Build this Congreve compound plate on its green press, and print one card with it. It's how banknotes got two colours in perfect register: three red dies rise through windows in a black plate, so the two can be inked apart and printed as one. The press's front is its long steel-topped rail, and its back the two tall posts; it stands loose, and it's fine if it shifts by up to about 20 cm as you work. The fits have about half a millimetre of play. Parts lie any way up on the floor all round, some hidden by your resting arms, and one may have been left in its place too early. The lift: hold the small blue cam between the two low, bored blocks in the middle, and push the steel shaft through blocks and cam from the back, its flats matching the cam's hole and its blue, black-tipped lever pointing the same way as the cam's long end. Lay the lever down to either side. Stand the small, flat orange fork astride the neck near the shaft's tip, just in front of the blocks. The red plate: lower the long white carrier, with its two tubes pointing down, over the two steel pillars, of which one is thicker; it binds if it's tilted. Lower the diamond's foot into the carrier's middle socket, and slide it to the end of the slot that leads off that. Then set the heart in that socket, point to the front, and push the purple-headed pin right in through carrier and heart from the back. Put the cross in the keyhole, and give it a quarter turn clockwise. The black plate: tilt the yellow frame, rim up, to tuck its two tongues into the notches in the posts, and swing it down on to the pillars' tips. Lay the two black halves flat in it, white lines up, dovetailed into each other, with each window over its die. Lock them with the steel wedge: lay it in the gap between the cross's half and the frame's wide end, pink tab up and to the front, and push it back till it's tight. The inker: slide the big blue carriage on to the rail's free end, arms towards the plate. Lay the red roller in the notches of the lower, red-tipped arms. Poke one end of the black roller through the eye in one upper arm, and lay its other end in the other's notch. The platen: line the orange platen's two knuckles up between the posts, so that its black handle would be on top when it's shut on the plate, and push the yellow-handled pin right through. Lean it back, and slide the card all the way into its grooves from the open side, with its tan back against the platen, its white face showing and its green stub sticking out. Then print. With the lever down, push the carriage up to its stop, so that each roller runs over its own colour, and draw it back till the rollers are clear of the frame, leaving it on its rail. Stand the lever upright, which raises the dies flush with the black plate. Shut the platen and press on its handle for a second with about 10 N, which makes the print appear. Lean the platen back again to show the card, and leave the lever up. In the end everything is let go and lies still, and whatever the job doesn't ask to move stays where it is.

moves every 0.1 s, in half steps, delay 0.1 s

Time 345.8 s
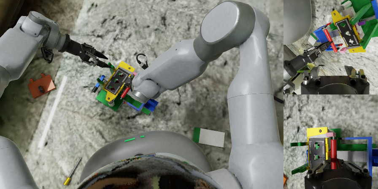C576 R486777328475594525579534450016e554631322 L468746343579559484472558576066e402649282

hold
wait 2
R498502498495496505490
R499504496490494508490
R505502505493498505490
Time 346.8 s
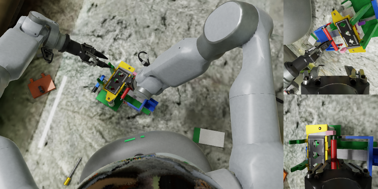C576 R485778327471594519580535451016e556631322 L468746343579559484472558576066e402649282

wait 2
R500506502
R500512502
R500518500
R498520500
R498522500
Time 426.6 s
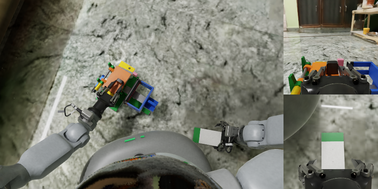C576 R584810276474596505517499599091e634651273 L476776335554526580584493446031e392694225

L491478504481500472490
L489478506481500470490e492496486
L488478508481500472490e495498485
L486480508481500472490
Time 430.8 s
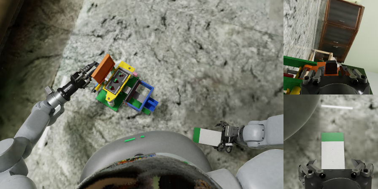C576 R584810276474596505517499599091e634651273 L453765350573493568479403512040e402697244

L495502493
L488502488
L481504482
L479506480
L483506483
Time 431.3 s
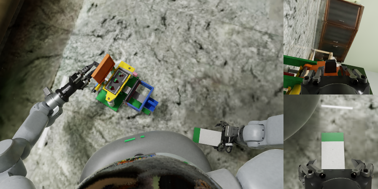C576 R584810276474596505517499599091e634651273 L451764348573493568479403512040e402696244

L485504485
L486504485
L486504485e487488502
L486504487e489488504
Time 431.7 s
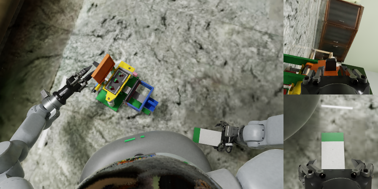C576 R584810276474596505517499599091e634651273 L448765345573493568479403512040e400696242

L488502488
L489502492
L493500497
hold
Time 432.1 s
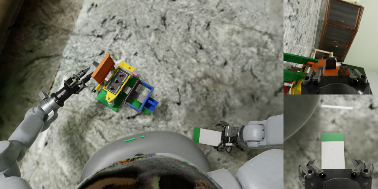C576 R584810276474596505517499599091e633651273 L446765344573493568479403513040e399695243

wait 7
R496518499498500498500
R492532500
R489534504
R493518505
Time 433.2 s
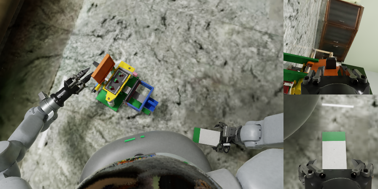C576 R584814275475597504517500599091e632654275 L446765343573493568479403513040e399695243

R495514505
R495516505
R495518505
R495516505
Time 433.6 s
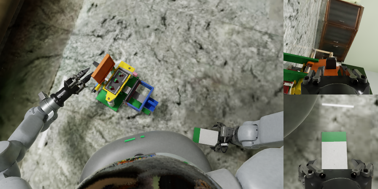C576 R583817276475597504517500599091e630657277 L446765343573493568479403513040e399695243

R495514505
R495508505
R497506504
R497504504
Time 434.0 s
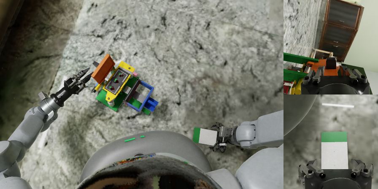C576 R582819276475597504517500599091e628660278 L446765343573493568479403513040e399695243

R497506504
R497506504
R497504504
R497502504
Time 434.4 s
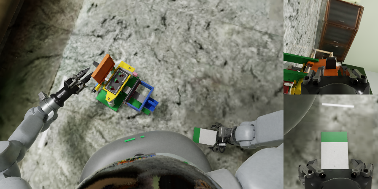C576 R582821276475597504517500599091e628661279 L446765343573493568479403513040e399695243

R499500504
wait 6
R500500502500500500492
R500498502498500500492
R500498500498500500486
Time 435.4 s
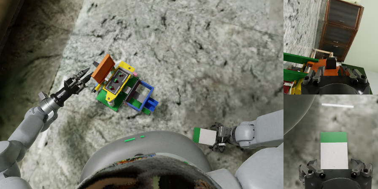C576 R582821276475597504517500599088e627661279 L446765343573493568479403513040e399695243

R500498502500500500490
R500498500500500500481
R500498500500500500486
R498498500500500500491
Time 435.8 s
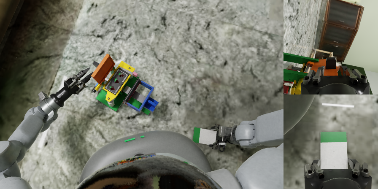C576 R582820276475597504517501599073e628660279 L446765343573493568479403513040e399695243

R498500500500500500491
R498500500500500500491
R498486500
R498474500
R498452498
R499438494
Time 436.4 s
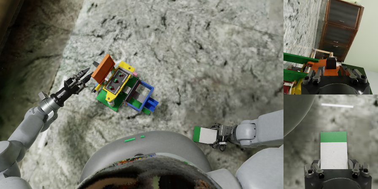C576 R582817277475597504517500599073e629658278 L446765343573493568479403513040e399695243

R499458494
R500484492
R499498494
R499500496
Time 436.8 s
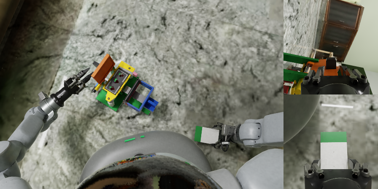C576 R582810277475597504517500598073e633652275 L446765343573493568479403513040e399695243

hold
R499500496
hold
hold
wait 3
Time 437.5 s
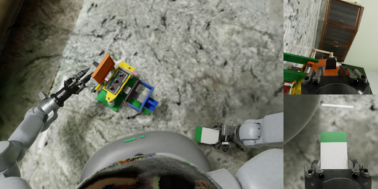C576 R582810276475597504517500599073e633651274 L446765343573493568479403513040e397693242

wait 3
R473466515505492505490 L494456489506502513500
R446434529511486508490 L488412477513506527500
R436436535512486510490 L488396475516508525500
R440452527510486510490 L517418477515510519500
R443462530511486508490 L522438471513510519500
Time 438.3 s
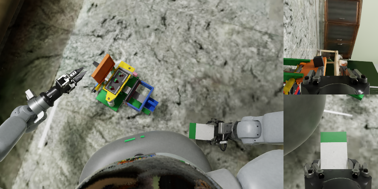C576 R572801281470595507507495600073e635647272 L442753339575502566497400506040e382680234

R464476520507492505490 L509462483508506512500
R461478521509492506490 L509472483508506512500
R452474528511486506490 L515478476509508518500
R436466535513484508490 L509472473512510521500
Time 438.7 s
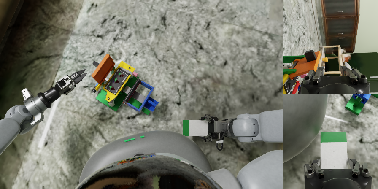C576 R564795285465593510499489599073e635646273 L444746335578507562509400499040e377673229

R459478523509492506490 L509480483508506512500
R459480521509492506490 L514490482508506512493
R450476527511486506490 L515496474509508516493
R434470537515484509490 L516496470512510521495
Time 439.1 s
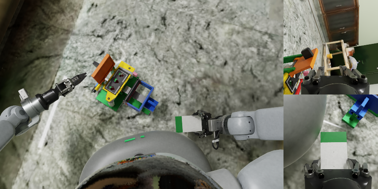C576 R554791290460591514492482598073e634646274 L445743331580512559520402492037e373668226

R459480525509490506490 L512496482508506512500
R459482523509490506490 L515500483508508512495
R447478531513488507490 L519508477511510518495
R432470536517486509490 L519510473512510521500
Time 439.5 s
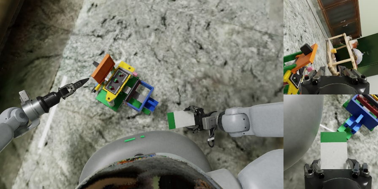C576 R545786295455588517484474595073e632647277 L448744326581517555531406484032e372665224

R457480522511490506490 L515504485506506509500
R459482523509490504490 L517508485506508509494
R447478531513488505490 L520516481511512516494
R430470538517486507490 L525520476513512519500
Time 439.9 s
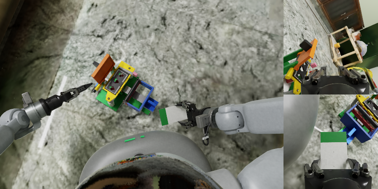C576 R536782300451585520477465591073e630648280 L451746322582523552539411476027e371663223

R457482522511492506490 L515510486508506512500
R457482522511492506490 L517512487508508512500
R448478529515488505490 L521520486511512516500
R434472537517486505490 L527524485513514517500
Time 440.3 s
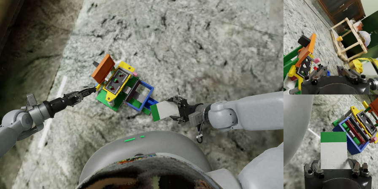C576 R526778305446581524472456586073e627649284 L454750319583528548547418467024e371663223

R457482524511492504490 L520512492508508510500
R457482522511492506490e488512510 L520512493506508509500
R448480529515488505490e483516515 L522518492511512516500
R434474538519486506490 L528522493513516517500
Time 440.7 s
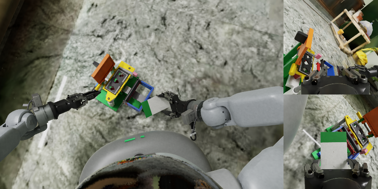C576 R516774310442577527467448579073e624651288 L457754316583533545552426458024e371663224

R457484524511492504490 L521510496508510510500
R459484525511492504490 L516510503508510510500
R449480533516490503490 L518514501512514514500
R433472540519488506490 L525514507513514517500
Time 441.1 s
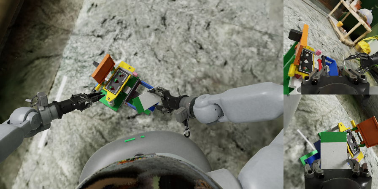C576 R507771315438573529463440571073e620653292 L461757315583538540555434449024e372664226

R456482526513492505490 L518506503508508510500
R461486525513494505490 L510498502
R449482533518492503490
R439478533518490503490
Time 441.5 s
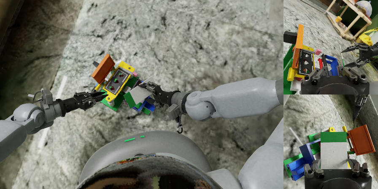C576 R497767320434568533461432561073e615655297 L464758316583541538556440443024e372665228

R457482524511492504490
R465486522511494504490
R469488523512496502490
R468488520510496502490
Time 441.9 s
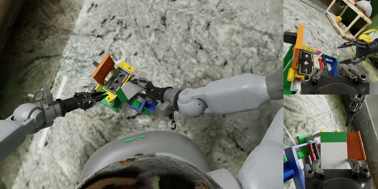C576 R489764325431563535459426553073e609657301 L464758316583541538556440443024e373665228

R473490515508496501490
R479490516508496501490
R483490515506498503490
R485492514506498503490e496508499
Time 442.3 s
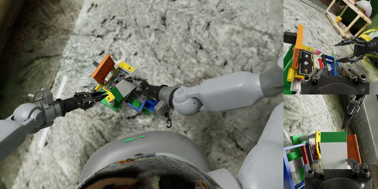C576 R484763327429561536458423548073e606658303 L464758316583541538556440443024e373665228

R486494512506498501490
R486496510
R486494512504498501490
R490494508
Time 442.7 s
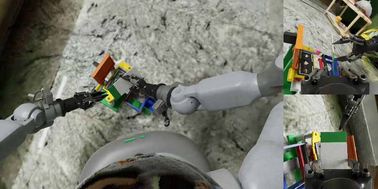C576 R481762328429560537458421545073e605659303 L464758316583541538556440443024e373665228

R497496507
R499498504
R499498504
R499498504
R499498504
R499498504
hold
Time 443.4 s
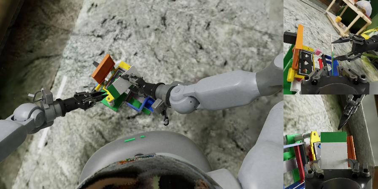C576 R481761329428559537458421544073e605659303 L464758316583541538556440443024e373665228

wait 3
L515506505
L527512509500500498500
L529512509
L519514508
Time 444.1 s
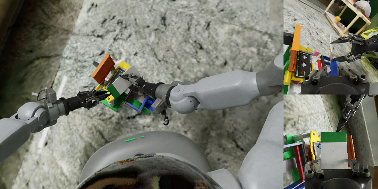C576 R480761329428559537458421544073e605659303 L468759317583540538555440442024e374666230

L515510509
L513508507
L511508506
L506508503
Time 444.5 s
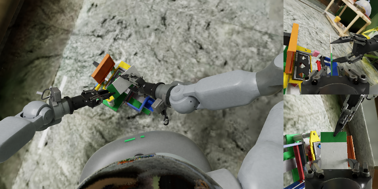C576 R480761329428559537458421544073e605659303 L471761319583540538555440442024e375669232

L504506501500500500488
L502506502500500500488
L506504501500500500491
L506504501
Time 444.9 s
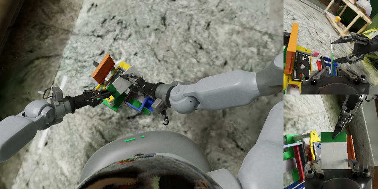C576 R480761329428559537458421544073e605659303 L472762320584540538555440442014e376670233

L506506501
L506506501
L502506500498500500488
L500504500498500500488
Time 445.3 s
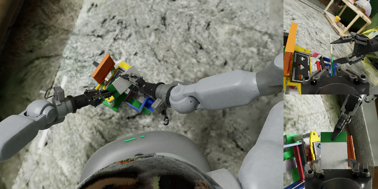C576 R480761329428559537458421544073e605659303 L473762320584540537555440442010e376670234

L500502498500498500494
hold
hold
hold
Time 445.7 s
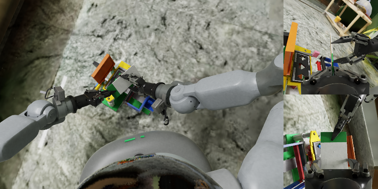C576 R481761329428559537458421544073e605659303 L473762320583540538555440442003e377670234

hold
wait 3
R500500500500500500514
R500500500500500500514
R500500500502500500512
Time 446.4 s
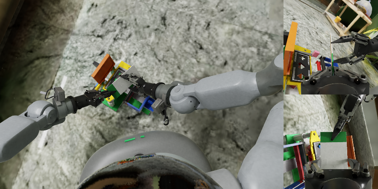C576 R481761329428559537458421544078e605659303 L473762320583540538555440442003e376671233

hold
hold
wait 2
R509494494
R516488491
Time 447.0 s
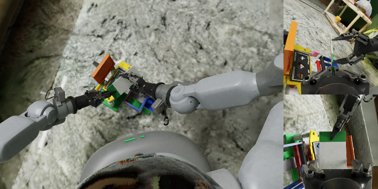C576 R481761329428558538458420543086e605659303 L473763320583540538555440442003e376671233

R529478485
R536474480
R540474481
R538476481
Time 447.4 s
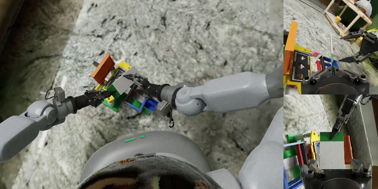C576 R486756326428558538458420543086e610655301 L473763320583540538555440442003e376670233

R523486488 L478482490505496507498
R510496492 L457464478510490512498
L456460475512490510498
L461476468509492508498
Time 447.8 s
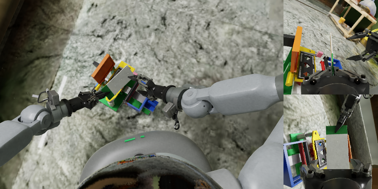C576 R489754325428558538458420543086e614653298 L466759318579543544561446442003e373665227

L450494464509492508498
L440502462507492507498
L442510463505494507498
L439514466506494509498
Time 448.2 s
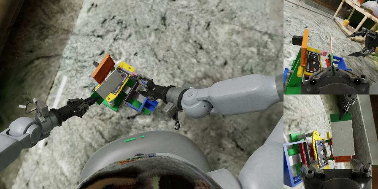C576 R489754325428558538458420543086e614652298 L456757312574544551567453443003e369658218

L440518464506494509498
L439524466506492509498e496490465
L444528473506492509498e499496471
L451526481504492509498
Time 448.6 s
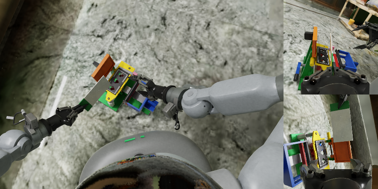C576 R490754324428558538458420543086e614652298 L444760305569546556572460444003e368654212

L460518486505494507498
L476512489
L484518497501496504498
Re505506493 L489520504505496507498
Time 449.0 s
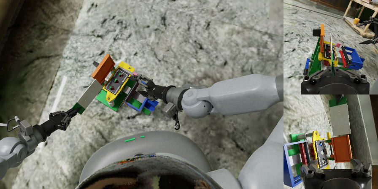C576 R490754324428558538458420543086e614652298 L437763303565547560576465445003e368654210

Re505506493 L493522503505496507498
L496518501503496505498
R497498504 L495516503503496505498
L495516503503496505498
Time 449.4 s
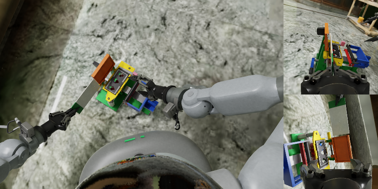C576 R490754324428559538458420543086e615653297 L434767304561548563579470446003e368655210

L496514501
L496514499501496504498
L498510500
L505504497
